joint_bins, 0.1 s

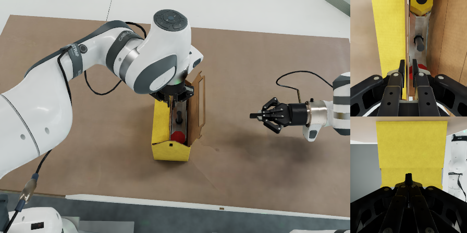R joints -11 5 -4 -141 72 89 33, 423 -250 142, -2 98 -19, -100 -2 0, 0. L joints 12 -3 -57 -110 -3 109 -43, 405 29 224, 0 -1 -100, 3 -100 1, 14. Camera 8 1 965, 43 2 -90, 7 -100 2

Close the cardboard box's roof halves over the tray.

128 128 128 128 128 128 128 0 128 128 128 129 128 127 128 40
